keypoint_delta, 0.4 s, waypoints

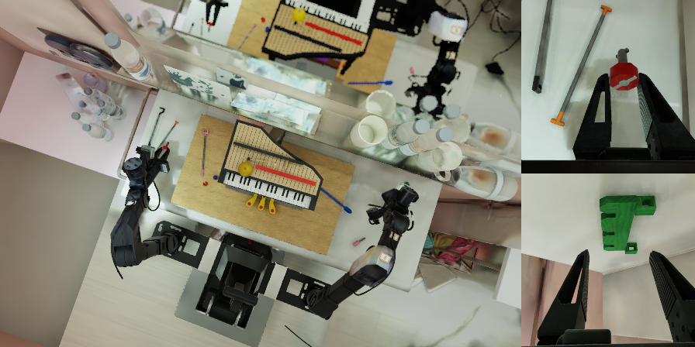R 522 1237 -24, 45 86 23, -47 1 88, 48. L -364 1222 158, 28 61 74, 96 -13 -25, 21. Camera 1296, 0 100 6, 100 0 0

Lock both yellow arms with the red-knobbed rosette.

R500500500502500496498500504 L586457508501503493522504489
